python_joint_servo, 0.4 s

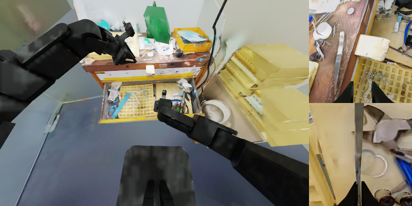R joints -28 9 66 -89 -32 -71 68, 502 -19 25, 34 4 -94, -10 -99 -8, 4. L joints 61 -45 -55 98 62 -27 -57, 606 129 325, 42 -57 -71, -90 -35 -25, 20. Torso joints 109. Base. Camera 219 21 567, 52 1 -85, 2 -100 0
right.servo_j([-0.480, 0.150, 1.158, -1.561, -0.567, -1.238, 1.185])
right.gripper.move(0.004)
left.servo_j([1.063, -0.780, -0.962, 1.708, 1.090, -0.467, -0.992])
left.gripper.move(0.020)
torso.move(0.109)
base.move(0.000, 0.000, 0.000)

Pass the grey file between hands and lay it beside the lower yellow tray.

right.servo_j([-0.484, 0.149, 1.166, -1.566, -0.559, -1.272, 1.223])
right.gripper.move(0.000)
left.gripper.move(0.022)
